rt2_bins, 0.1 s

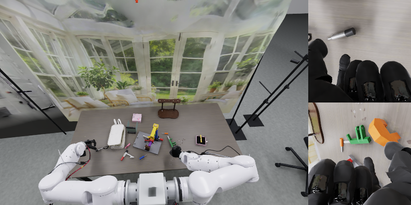R 331 -210 92, 30 -26 -92, -66 -75 0, 36, tips -22 -129 207, -10 -167 202, -10 -118 108, 4 -116 106, 15 -113 97. L 411 502 80, -11 -58 -81, 79 44 -42, 34, tips -20 136 199, -7 167 189, -8 128 111, 4 125 96, 20 119 86. Camera -103 -8 1268, 65 -3 -76, -5 -100 -1

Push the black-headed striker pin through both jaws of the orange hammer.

0 128 128 128 128 128 128 154 128 128 128 128 128 128 128 128 128 128 128 128 128 128 128 128 131 124 132 125 127 153 128 128 128 128 128 128 128 128 128 128 128 128 128 128 128
